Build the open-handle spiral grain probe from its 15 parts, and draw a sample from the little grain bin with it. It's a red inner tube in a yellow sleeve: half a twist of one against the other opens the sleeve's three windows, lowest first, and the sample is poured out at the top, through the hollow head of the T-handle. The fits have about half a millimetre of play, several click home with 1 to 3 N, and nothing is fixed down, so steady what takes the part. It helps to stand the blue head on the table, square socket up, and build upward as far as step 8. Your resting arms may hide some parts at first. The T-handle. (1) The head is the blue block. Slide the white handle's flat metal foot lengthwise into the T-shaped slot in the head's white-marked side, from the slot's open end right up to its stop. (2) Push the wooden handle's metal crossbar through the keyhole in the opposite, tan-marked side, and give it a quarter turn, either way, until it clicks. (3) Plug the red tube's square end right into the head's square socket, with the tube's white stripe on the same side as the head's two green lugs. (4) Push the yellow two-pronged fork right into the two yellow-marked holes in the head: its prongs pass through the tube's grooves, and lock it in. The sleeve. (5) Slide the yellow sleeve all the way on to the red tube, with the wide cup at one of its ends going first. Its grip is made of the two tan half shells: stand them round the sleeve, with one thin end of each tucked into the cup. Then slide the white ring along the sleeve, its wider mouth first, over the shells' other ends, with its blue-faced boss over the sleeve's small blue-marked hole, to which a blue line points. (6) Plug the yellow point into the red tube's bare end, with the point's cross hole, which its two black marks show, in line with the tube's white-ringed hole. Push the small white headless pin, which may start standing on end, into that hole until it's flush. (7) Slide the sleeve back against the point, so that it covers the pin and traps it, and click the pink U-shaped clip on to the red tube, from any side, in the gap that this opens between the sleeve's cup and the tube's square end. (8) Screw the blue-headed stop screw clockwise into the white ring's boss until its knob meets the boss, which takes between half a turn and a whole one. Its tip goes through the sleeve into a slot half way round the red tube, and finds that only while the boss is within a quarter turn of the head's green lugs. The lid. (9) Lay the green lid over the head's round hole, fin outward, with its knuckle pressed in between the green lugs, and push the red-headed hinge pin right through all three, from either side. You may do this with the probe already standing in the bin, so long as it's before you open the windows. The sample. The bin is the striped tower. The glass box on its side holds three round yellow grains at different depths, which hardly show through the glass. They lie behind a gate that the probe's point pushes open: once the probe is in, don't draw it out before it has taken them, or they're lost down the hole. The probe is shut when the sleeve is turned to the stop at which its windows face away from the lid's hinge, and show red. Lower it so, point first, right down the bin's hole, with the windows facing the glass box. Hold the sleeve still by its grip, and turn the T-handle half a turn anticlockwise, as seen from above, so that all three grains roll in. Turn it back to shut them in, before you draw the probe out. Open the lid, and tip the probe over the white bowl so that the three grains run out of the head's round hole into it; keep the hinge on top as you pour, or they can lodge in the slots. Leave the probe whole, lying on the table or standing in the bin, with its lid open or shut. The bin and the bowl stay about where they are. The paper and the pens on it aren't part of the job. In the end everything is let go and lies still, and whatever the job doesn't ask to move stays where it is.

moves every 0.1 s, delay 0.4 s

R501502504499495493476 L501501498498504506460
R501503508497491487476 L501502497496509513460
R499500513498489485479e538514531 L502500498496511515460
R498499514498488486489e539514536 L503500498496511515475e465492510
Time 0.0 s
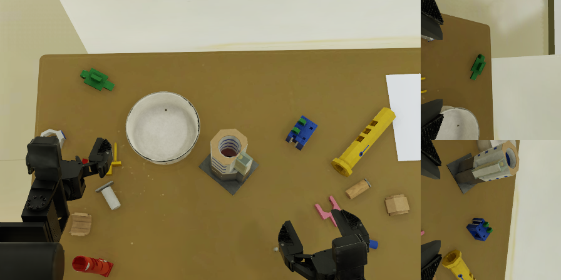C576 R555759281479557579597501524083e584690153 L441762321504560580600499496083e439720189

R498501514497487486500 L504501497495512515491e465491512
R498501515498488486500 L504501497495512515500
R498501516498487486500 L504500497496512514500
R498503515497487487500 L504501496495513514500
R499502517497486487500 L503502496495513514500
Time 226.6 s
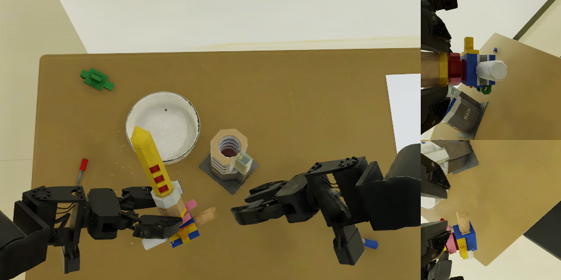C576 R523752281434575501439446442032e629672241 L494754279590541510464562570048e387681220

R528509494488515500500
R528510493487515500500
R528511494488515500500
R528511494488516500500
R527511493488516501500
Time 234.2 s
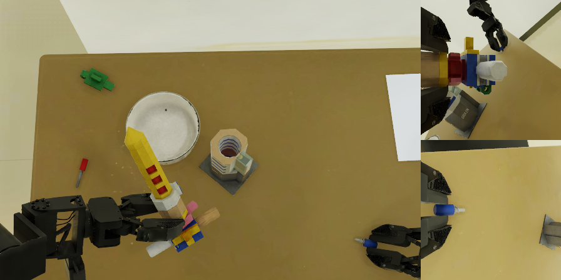C576 R594791267432570520529500596016e634671223 L494754278590541515459566563048e385680218

R502501500
R502501499
R502500499
R502500500
R502501500
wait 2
R501486500500499500490
R500471500
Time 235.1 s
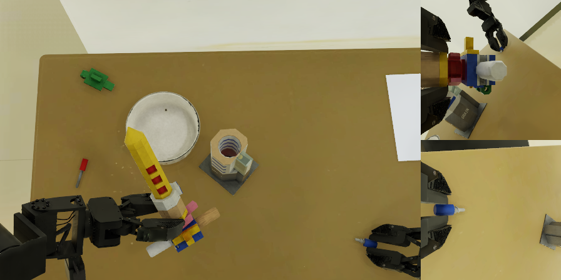C576 R594791267432571520529500596016e635670223 L494754278590541515459566563048e385680218

R492463504503495502490
R482463506505492505490
R475465510507489506490
R473467512509486506490
R468470516511485507490
R468473517512486506490
R467477517512487505490
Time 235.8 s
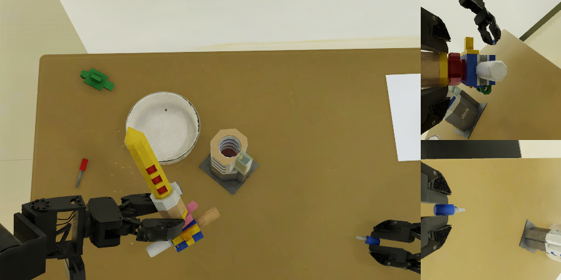C576 R590778267429568517520497598016e637661223 L494754278590541515459566563048e385680218

R468478517512488505490
R477484513509492504490
R477486512509493503490
R472486513511490503490
R475487512509493504490
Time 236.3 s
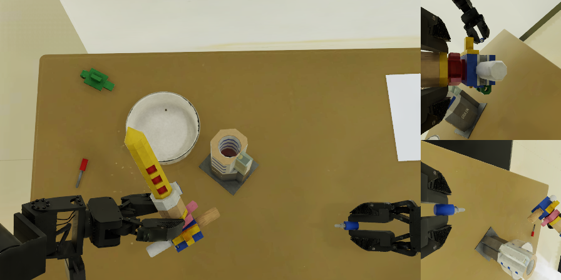C576 R575765274420559509496479598016e637661226 L494754278590541515459566563048e385680218

R476488513510493504490
R472488512513491503490
R476488513510494503490
R476489511510494503490
R471491512513492503490
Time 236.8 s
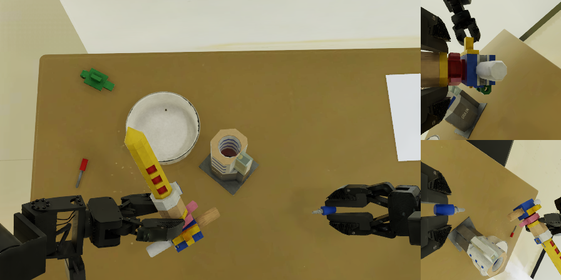C576 R564759280416554507483462591016e635664228 L494754278590541515459566563048e385680218

R476490510509494503490
R476490510510495503490e496511502
R471491510514493503490e494514502
R475491508510495503490
R477491508508497502490
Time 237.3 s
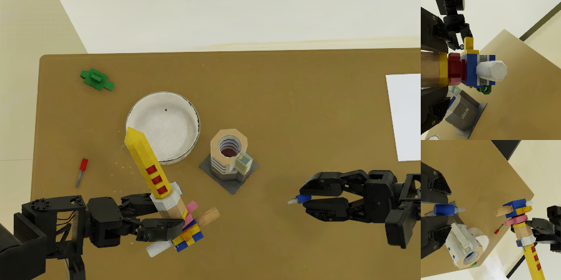C576 R551755286413550506473444579016e633669232 L494754278590541515459566563048e385680218

R470492508509496502490
R469490507508496503490
R470490507505498502490
R468491507503499501490
R462489505503498502490
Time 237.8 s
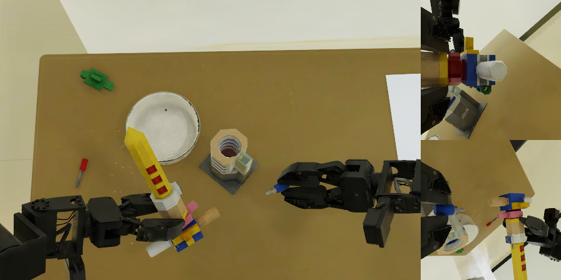C576 R539752291412547507468430564016e631674234 L494754278590541515459566563048e385680218

R477492503
R477493500
R471494501
R464489499
R476492499
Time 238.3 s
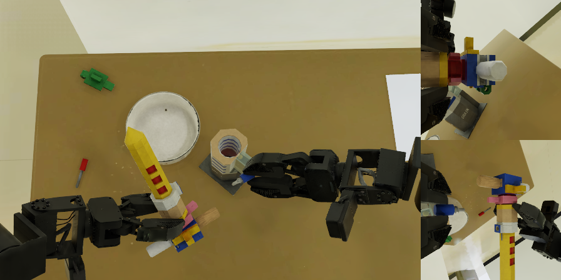C576 R524748295411544508468425558016e627680237 L494754278590541515459566563048e385680218

R481494497
R482496496e495510498
R482495495e494510498
R487495497
R490496498
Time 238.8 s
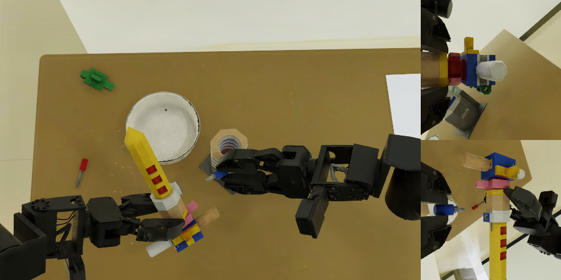C576 R511746296411544508468425557016e624684239 L494754278590541515459566563048e385680218

R491497497
R493497497
R494498497
R493499496
R492499495
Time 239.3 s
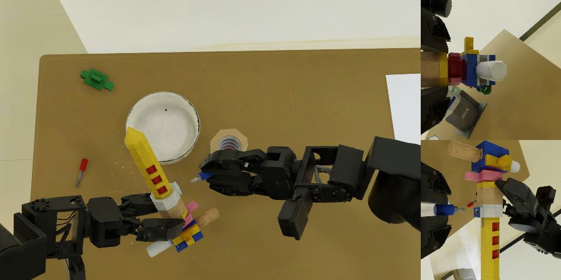C576 R505745295411544508468425558016e622687239 L494754278590541515459566563048e385680218

R493499495
R496499497
R499499498
R499499498
R499499498
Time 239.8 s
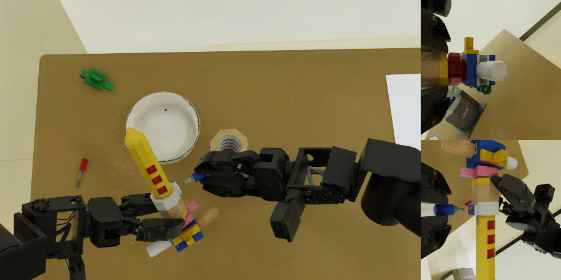C576 R502744294411544508468425557016e621688239 L494754278590541515459566563048e385680218

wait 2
R498499497
R495499495499499500490
R496500496
R495499497
R494498497500499501490
R494498496
R496499497
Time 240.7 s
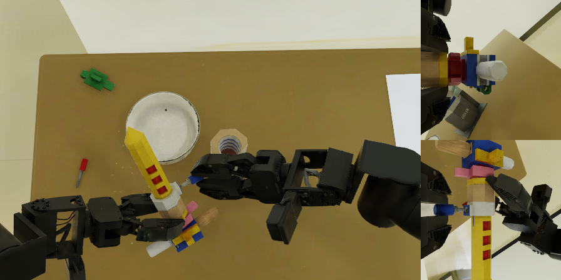C576 R500744293411544507467425558016e621688239 L494754278590541515459566563048e385680218

R498499499
R499499499
hold
hold
hold
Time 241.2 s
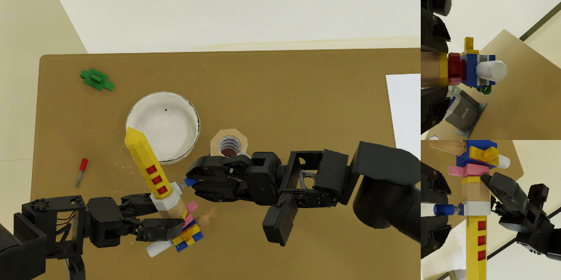C576 R498744292410544506467425558016e620689240 L494753278590541515459566563048e385680218

R499499499500499500490
hold
hold
hold
R499500500
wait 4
R499500500
hold
R498500500
R498500499499499499490
R498500499
R498499500
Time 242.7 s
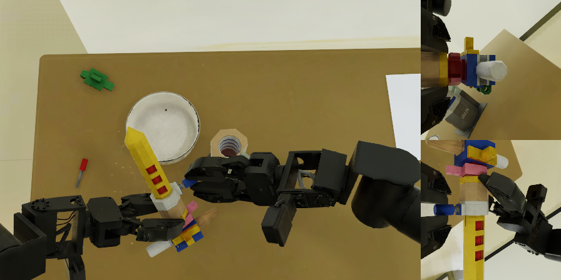C576 R498743291410543505467425557017e620689240 L494753278590541515459566563048e385680218

hold
hold
hold
hold
R500500499494500496490 L498503502506500505490
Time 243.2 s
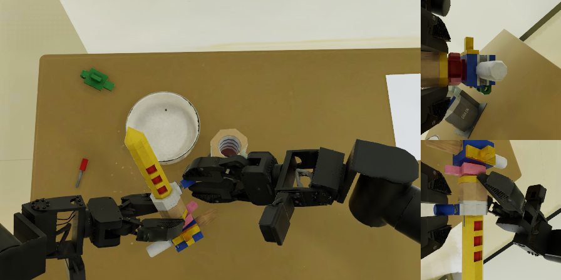C576 R497743291410544504466426558017e619690241 L494753278590541515459566563048e385680218

R499500499488500492490 L497505504512500509490
R498498500487499491490 L496503505515501509490
R498498499486499491490 L496503505515501509490
R499499500486499491490 L496503506514500509490
R498499499486499491490 L496503505514500509490
R498499500486499491490 L496502506515501509490
R498499499486499491490 L496501506515501509490
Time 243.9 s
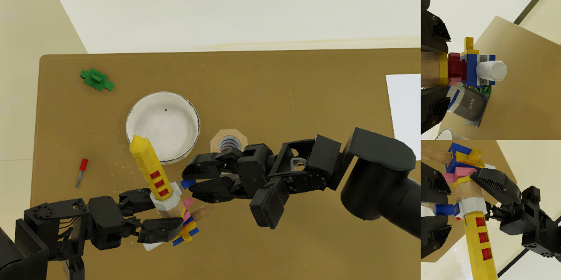C576 R497744291416554495458442570017e617690244 L493755280585548522453549574048e385679216

R498499500486499491490 L495501507515500510490
R498499500486499490490 L495501507515500510490
R498499500486499490490 L495500507515500509490
R498499500486499491490 L495499507515501509490
R498500499486500491490e478504514 L495499506514501510490
